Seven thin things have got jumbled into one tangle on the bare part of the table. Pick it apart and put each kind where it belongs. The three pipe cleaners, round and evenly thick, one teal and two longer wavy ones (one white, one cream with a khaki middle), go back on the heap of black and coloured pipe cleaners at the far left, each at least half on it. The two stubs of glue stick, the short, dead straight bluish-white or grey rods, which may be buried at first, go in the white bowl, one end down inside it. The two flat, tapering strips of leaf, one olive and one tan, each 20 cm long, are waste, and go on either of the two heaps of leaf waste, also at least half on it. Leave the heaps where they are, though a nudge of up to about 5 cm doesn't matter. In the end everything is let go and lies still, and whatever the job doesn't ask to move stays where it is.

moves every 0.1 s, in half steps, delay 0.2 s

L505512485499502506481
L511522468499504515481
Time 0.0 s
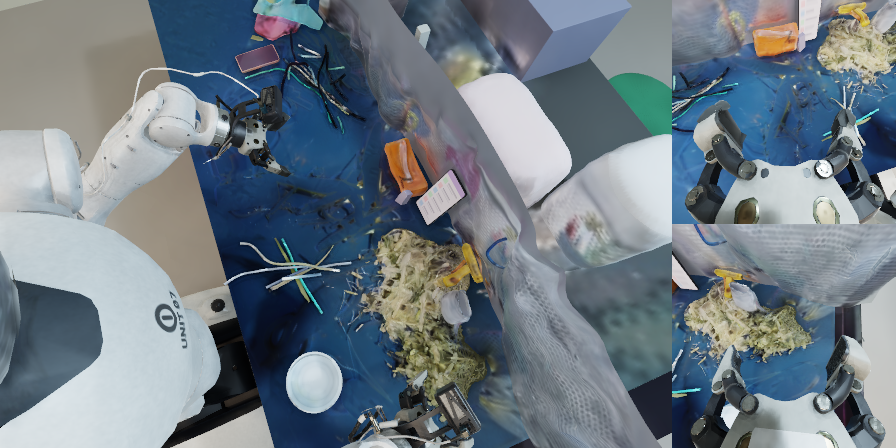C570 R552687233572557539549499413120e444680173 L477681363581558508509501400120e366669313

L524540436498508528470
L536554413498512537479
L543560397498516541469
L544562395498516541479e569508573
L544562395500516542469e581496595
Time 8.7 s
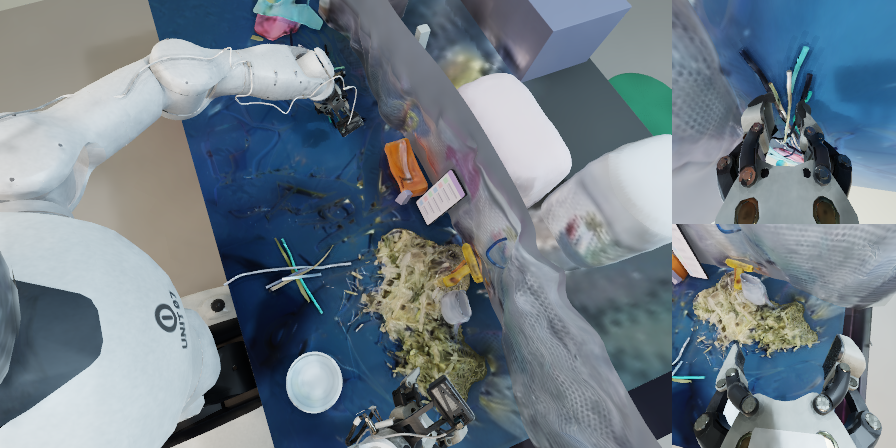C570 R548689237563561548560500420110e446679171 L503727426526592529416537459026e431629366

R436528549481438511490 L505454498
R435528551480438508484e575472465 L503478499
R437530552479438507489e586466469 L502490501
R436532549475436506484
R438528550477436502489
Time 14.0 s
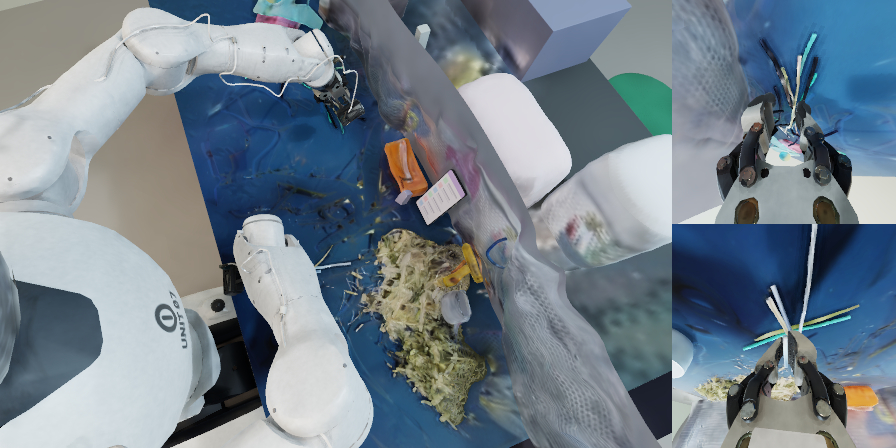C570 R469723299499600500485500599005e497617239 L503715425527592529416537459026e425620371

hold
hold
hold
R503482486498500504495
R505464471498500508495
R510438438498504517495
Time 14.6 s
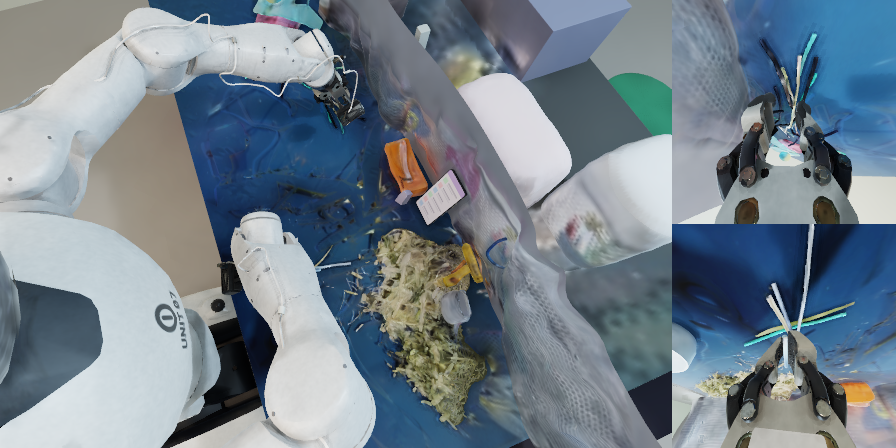C570 R469720298499600500484500599005e498613237 L503715425527592529416537459026e425620371

R514420411496504522495e549412417
R521428388498504523495e548414397
R528446374498506521495
R525474361496506522495
R523492360497506525495
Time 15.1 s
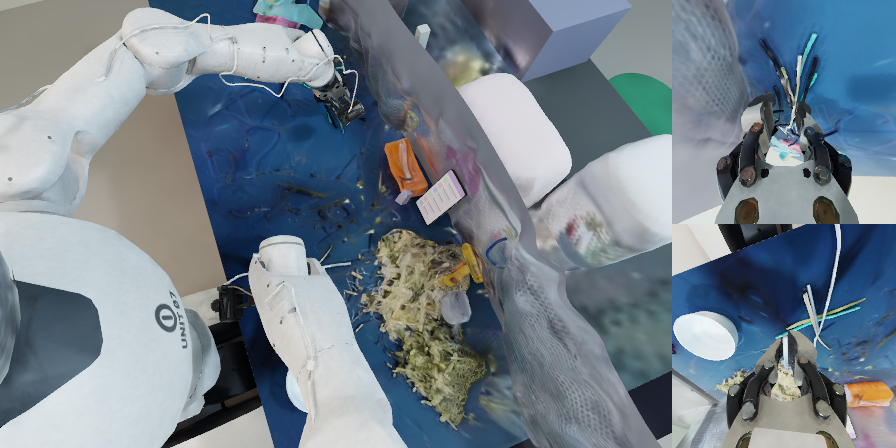C570 R472705278482598498487499599005e508600219 L503715425527592529416537459026e425620371

R519508360496506527495e514494367
R516516366497508525495e499490382
R516516399497506516495
R509514431497504512495
R502508468499502506495
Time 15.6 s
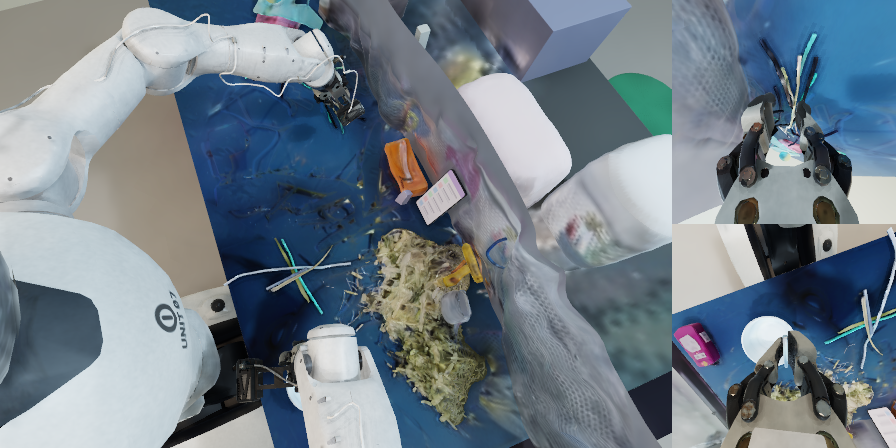C570 R478705244462592497491500600005e513597187 L503715425527592529416537459026e425620371

R498502490e498486504
Re498484513
hold
hold
hold
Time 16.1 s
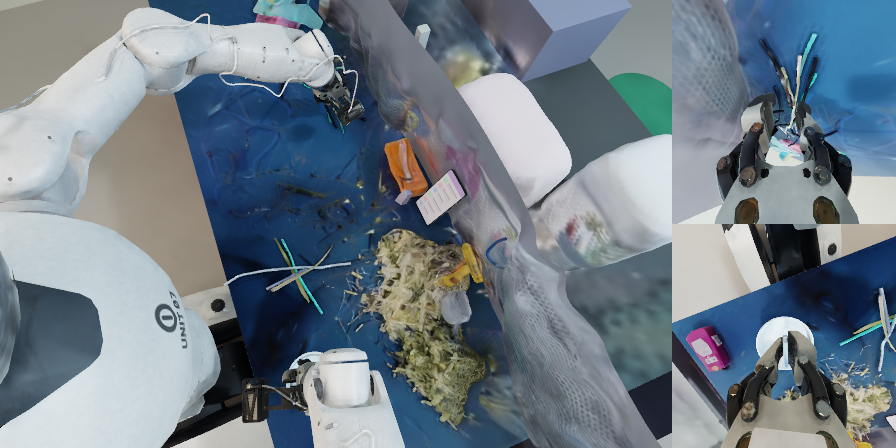C570 R479707238458591497493500600005e513596182 L503715425527592529416537459026e425620371

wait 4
R497520501
R493540501
R496560498e508520544
R498570499e508522553
R503554495
R500536496
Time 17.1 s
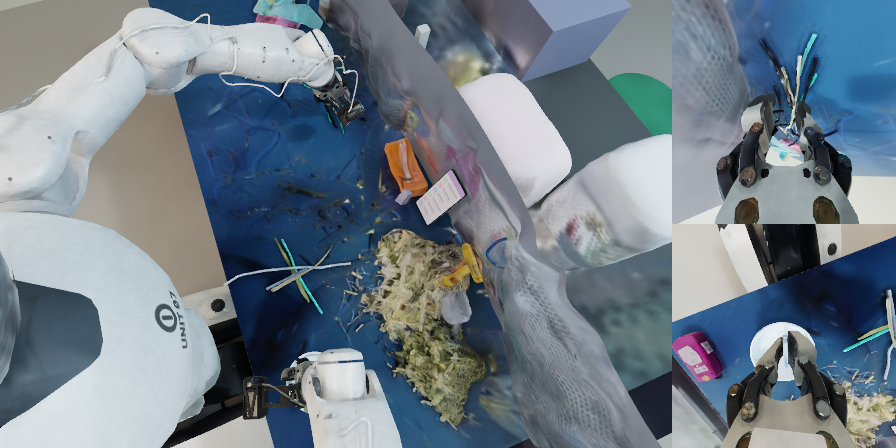C570 R477715239458591498493499600005e514599187 L503715425527592529416537459026e425620371

R503518499500500500516
R503506499500500500516e500498509
R503502499500500500512e500494509
R504500500
hold
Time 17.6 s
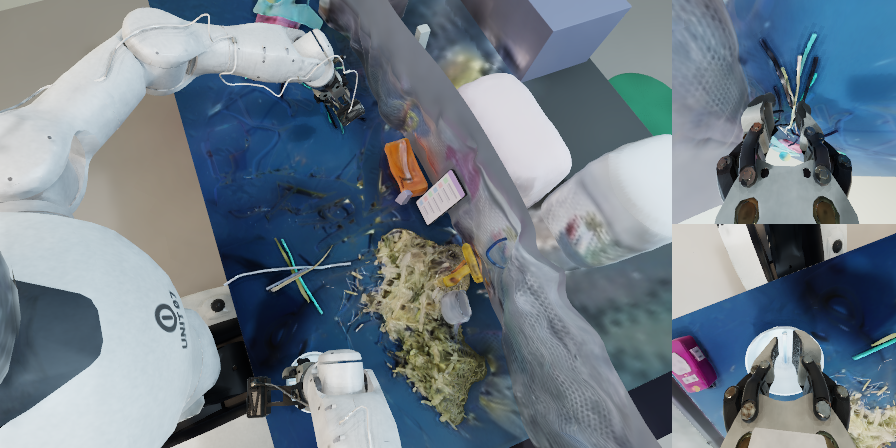C570 R477721238457590497492500600019e514602191 L503715425527592529416537459026e425620371

hold
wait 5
R500478500
R500456500
R504438529501510498500
R511430554500520496500e488444512
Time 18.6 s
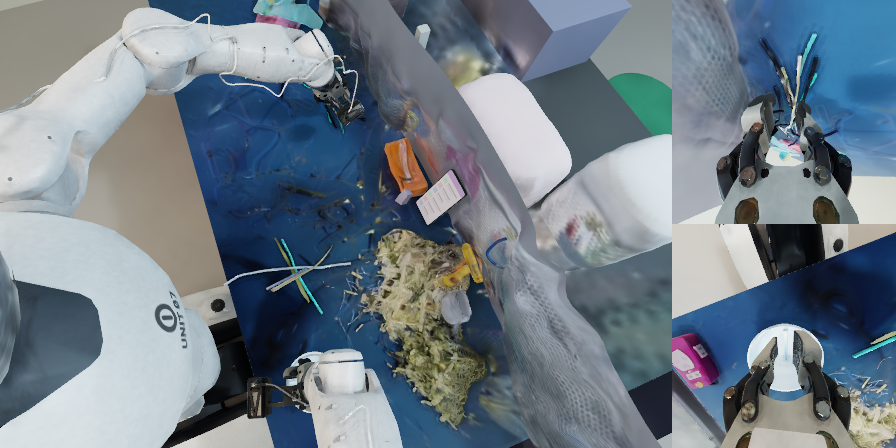C570 R478719238458591497492500600020e514600192 L503715425527592529416537459026e425620371

R517460575502540492500e491464522
R522492579500556487500
R518508573496562489500
R515510574495562491500
R516514572494562490500
